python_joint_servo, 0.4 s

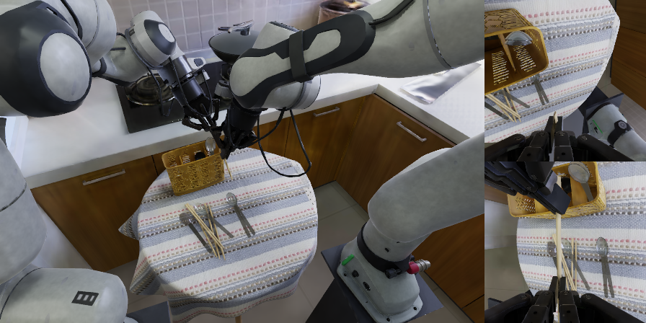R joints 16 -24 22 -153 40 138 9, 324 -24 253, 3 37 -93, 2 -93 -37, 5. L joints -19 17 -8 -106 -32 101 -7, 423 -19 250, -50 -38 -78, 0 -90 43, 5. Camera -197 92 791, 65 -21 -73, -30 -95 0
right.servo_j([0.287, -0.421, 0.377, -2.670, 0.695, 2.410, 0.149])
right.gripper.move(0.005)
left.servo_j([-0.326, 0.298, -0.139, -1.853, -0.562, 1.757, -0.116])
left.gripper.move(0.005)

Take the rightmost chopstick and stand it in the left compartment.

right.servo_j([0.285, -0.422, 0.380, -2.670, 0.695, 2.411, 0.149])
right.gripper.move(0.000)
left.servo_j([-0.325, 0.314, -0.139, -1.833, -0.559, 1.747, -0.104])
left.gripper.move(0.000)
